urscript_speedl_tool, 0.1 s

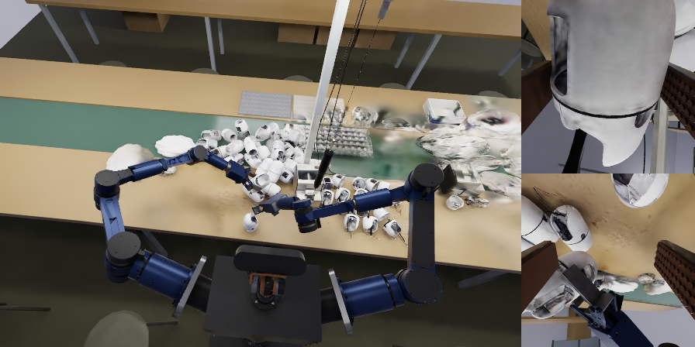R 29 1082 558, -40 82 41, -80 -9 -60, 73. L 21 1117 682, 77 64 -6, -11 23 97, 70. Camera 1285, 2 83 55, 100 -3 0

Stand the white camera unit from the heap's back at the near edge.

speedl(in_tool([-0.033, -0.016, -0.041, 0.07, -0.33, 0.38]), a=5) # right
rq_move(0) # right
speedl(in_tool([-0.029, -0.061, 0.004, 0.21, -0.12, 0.68]), a=5) # left
rq_move(54) # left
